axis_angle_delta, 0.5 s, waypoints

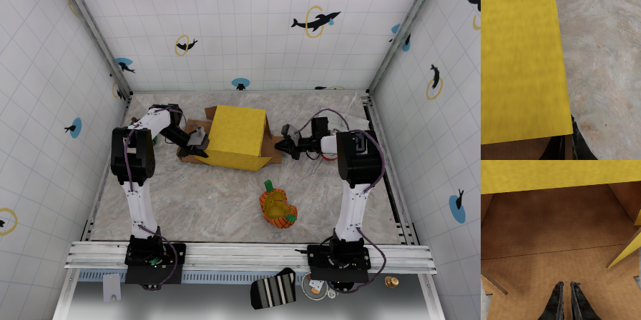R 422 -126 42, 23 88 -42, 96 -27 -3, 6. L 358 160 79, -19 -68 -71, -97 25 2, 3. Camera -165 -14 946, 50 4 -87, 2 -100 -3

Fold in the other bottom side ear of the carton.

right position: -0.8 -0.3 0.4; rotation: -0.47 0.21 0.86 6.8; gripper: 7.2
left position: 0.1 0.4 0.0; rotation: -0.99 0.10 -0.05 4.8; gripper: 0.0
